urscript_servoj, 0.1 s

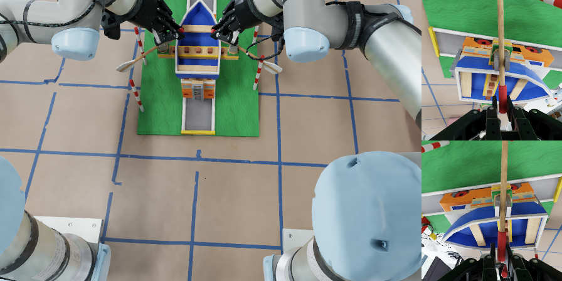R joints 95 -81 103 -129 -56 -255, 567 -39 261, 19 57 -80, -98 13 -14, 18. L joints -94 -96 -107 -47 57 251, 560 58 261, 23 -56 -80, 97 20 14, 18. Camera -4 -44 900, 39 1 -92, 5 -100 1
servoj([1.6666, -1.4088, 1.7937, -2.2560, -0.9849, -4.4524]) # right
rq_move(203) # right
servoj([-1.6415, -1.6841, -1.8609, -0.8219, 0.9933, 4.3747]) # left
rq_move(203) # left

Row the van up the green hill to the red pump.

servoj([1.6700, -1.4020, 1.8024, -2.3268, -1.0005, -4.3493]) # right
rq_move(202) # right
servoj([-1.6362, -1.7017, -1.8277, -0.8705, 0.9800, 4.4335]) # left
rq_move(202) # left
